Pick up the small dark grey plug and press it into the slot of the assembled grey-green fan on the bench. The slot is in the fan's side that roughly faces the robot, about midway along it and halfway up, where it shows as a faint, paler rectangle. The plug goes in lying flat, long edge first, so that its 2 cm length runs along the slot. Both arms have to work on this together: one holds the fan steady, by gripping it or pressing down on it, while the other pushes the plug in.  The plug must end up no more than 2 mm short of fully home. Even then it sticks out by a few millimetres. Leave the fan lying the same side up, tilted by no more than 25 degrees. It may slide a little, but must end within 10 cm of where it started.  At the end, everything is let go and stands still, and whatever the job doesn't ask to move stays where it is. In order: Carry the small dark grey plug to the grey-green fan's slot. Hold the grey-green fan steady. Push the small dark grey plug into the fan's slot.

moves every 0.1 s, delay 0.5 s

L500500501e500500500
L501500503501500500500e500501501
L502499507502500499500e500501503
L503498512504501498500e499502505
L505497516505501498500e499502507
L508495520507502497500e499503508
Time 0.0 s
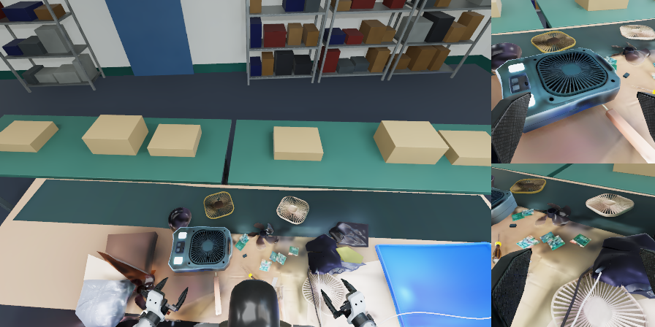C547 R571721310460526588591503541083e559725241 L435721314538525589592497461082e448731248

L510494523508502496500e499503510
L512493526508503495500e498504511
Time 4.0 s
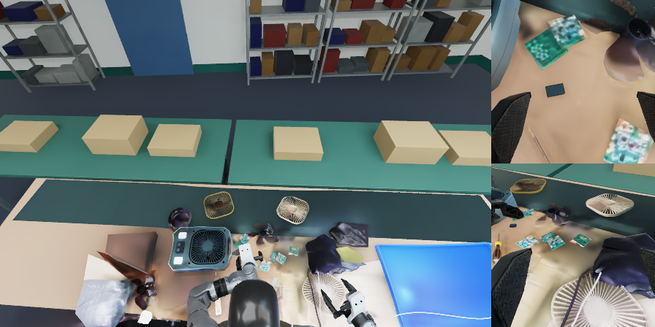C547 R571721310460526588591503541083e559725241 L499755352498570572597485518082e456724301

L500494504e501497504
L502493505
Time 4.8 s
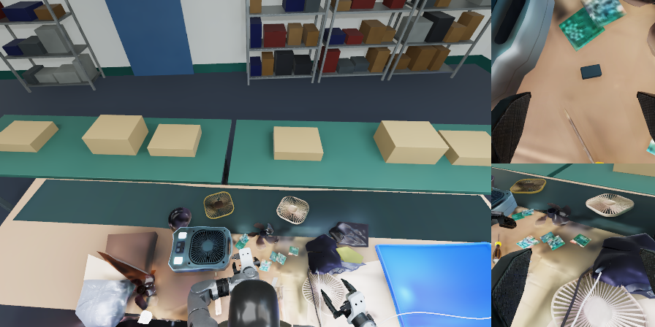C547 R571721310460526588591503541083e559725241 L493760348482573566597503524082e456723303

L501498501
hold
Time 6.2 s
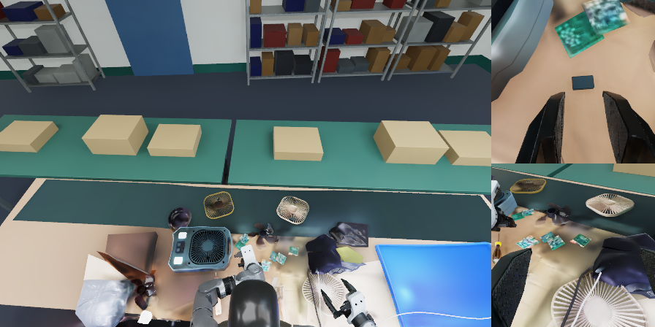C547 R571721310460526588591503541083e559725241 L495763352475572565594501535028e463724303

L497506501
L498506500
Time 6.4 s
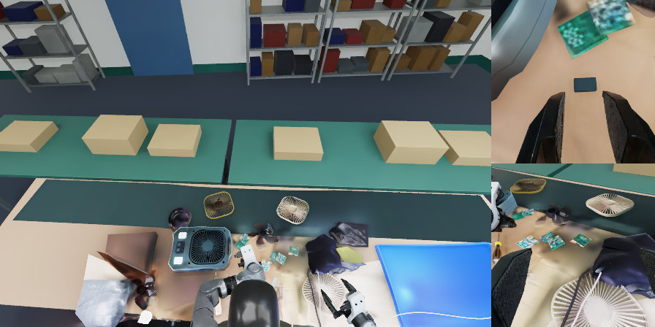C547 R571721310460526588591503541083e559725241 L495764352473573563593502538028e464724303

L498505500
L499504499
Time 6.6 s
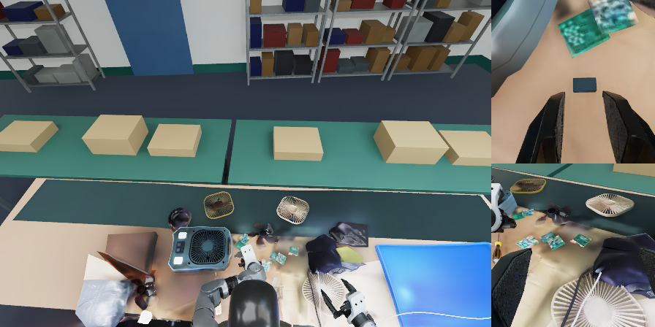C547 R571721310460526588591503541083e559725241 L494765353471572563592501540028e465724303

L499503499
L499502498
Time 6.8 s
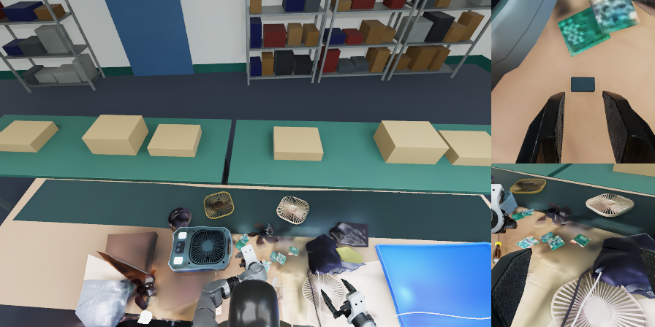C547 R571721310460526588591503541083e559725241 L495765353470572563591501542028e466724303

L500502498
L500502499
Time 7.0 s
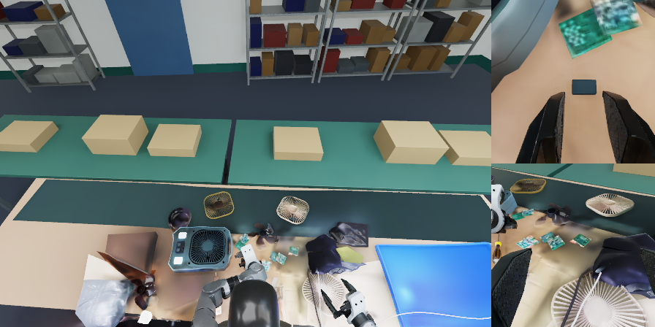C547 R571721310460526588591503541083e559725241 L494766353470572563591501542028e466725303

hold
hold
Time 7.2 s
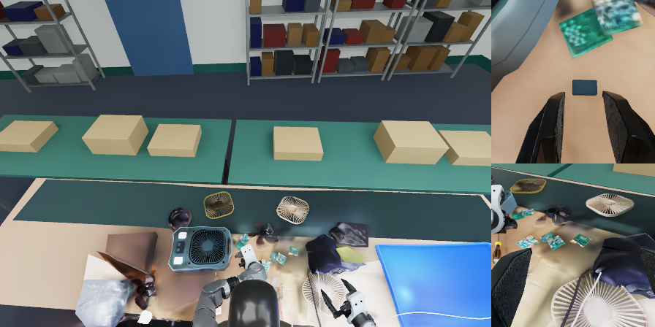C547 R571721310460526588591503541083e559725241 L494766353470572563591501542028e467725303

L500502499
L501504500
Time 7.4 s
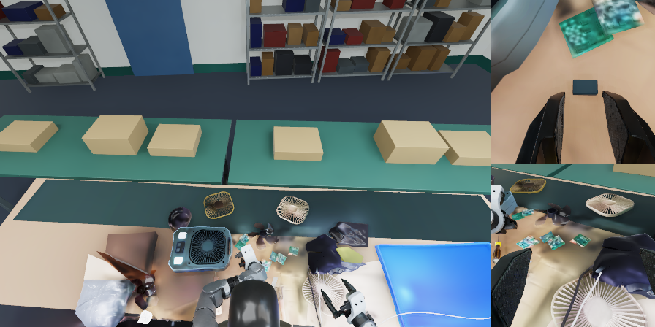C547 R571721310460526588591503541083e559725241 L494766353470572563591502542027e467725303

L501505500
L501504501
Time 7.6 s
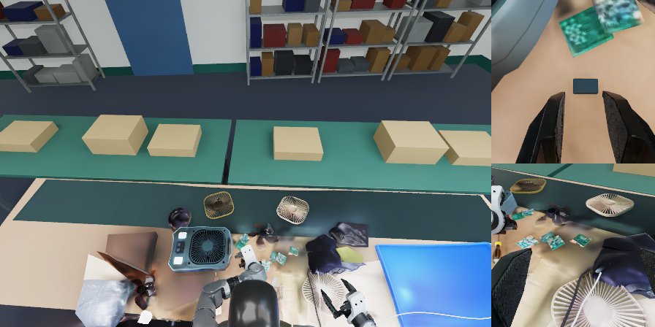C547 R571721310460526588591503541083e559725241 L494766353470571563591502542027e467725303

L500502500
L500501500500500500473
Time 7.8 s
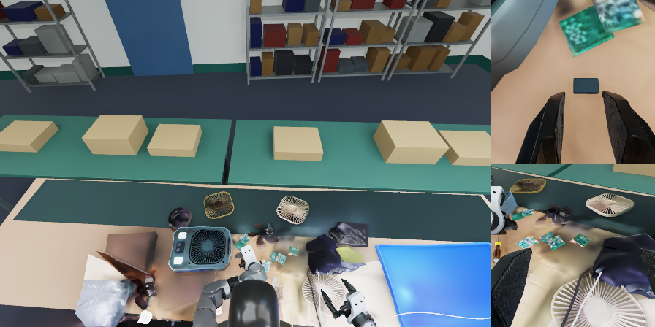C547 R571721310460526588591503541083e559725241 L494766353470571563591502542027e467725303

L500501500499500500473
L500501499499500500483
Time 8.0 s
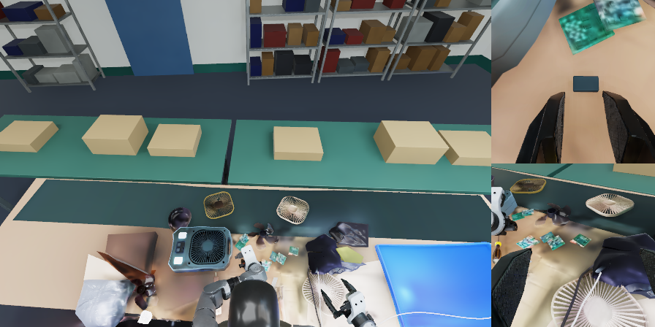C547 R571721310460526588591503541083e559725241 L494767353470572563591502542027e467725302

L499501499499500500483
L500501499499500500483
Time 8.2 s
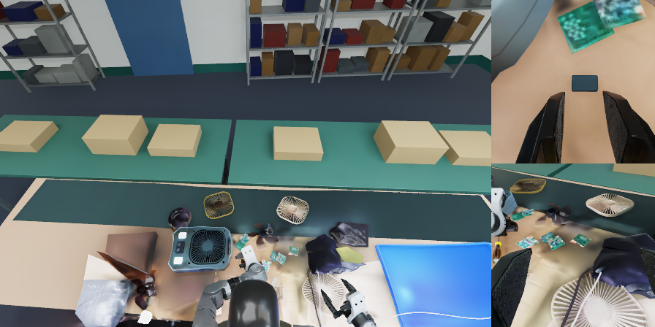C547 R571721310460526588591503541083e559725241 L494768353469571563591502542027e467725302

hold
hold
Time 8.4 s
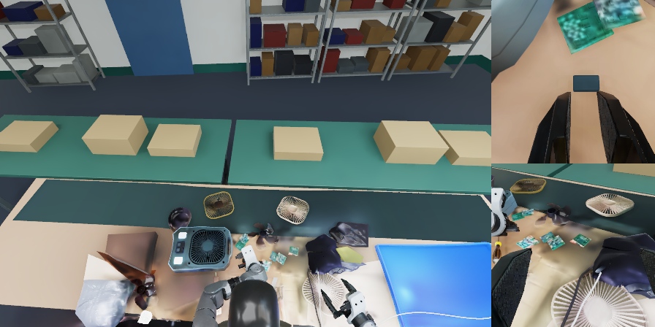C547 R571721310460526588591503541083e559725241 L494768353469571563591502542018e467725302

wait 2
R486504505498497499490 L500493500500502500490
R472509509496493498490 L501486499500503500490
R471509509496493497494 L502485500501503499490
R470511510495493497490 L503483498501506498490
R467512511495493497491 L501482496501509499490
R470510509496493497495 L501484496501508499490
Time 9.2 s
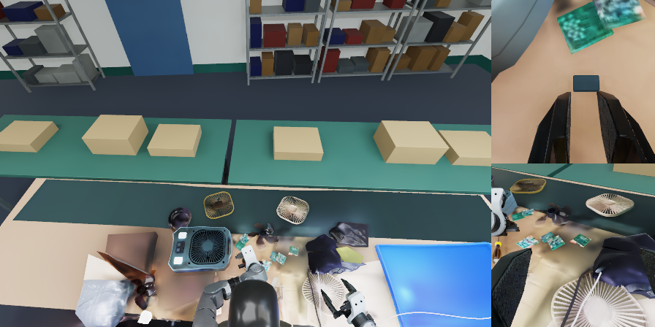C547 R570721311459526588591504541081e559725241 L494768353470571563591502541018e467725302

R468510509496492496490 L499485486501510498490
R466511511495492496490e510498508 L491486476501510499490
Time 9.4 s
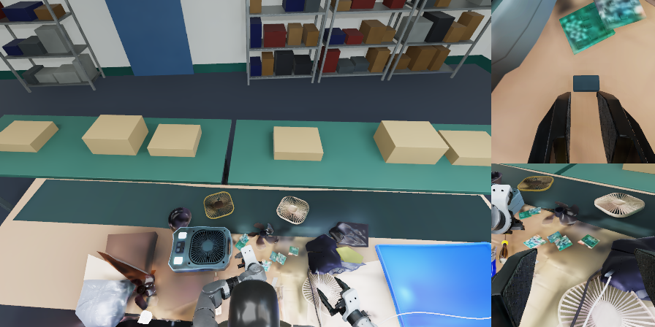C547 R564722313454529584588504547074e558725242 L494766352471572563592503539018e465725303

R470510510496493496494e510497507 L490487476501509499490
R468511509495492497490 L492488473502509498490
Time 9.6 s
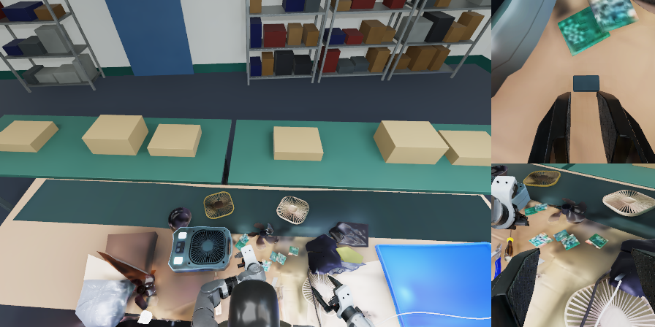C547 R560724314453531582587504549068e558725242 L494764352473572564593503537018e464724303

R463510510496491498491 L486489472502509498490
R468509508496492498494 L485491476502507499490
